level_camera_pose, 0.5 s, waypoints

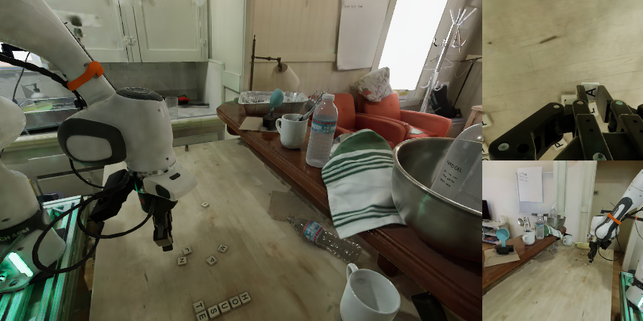R -160 428 400, 3 100 0, -22 0 98, 17. Camera 477, 1 46 89, 100 -3 0
R460607350503600500478500598017

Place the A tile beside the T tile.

R474608336500600500407500536000
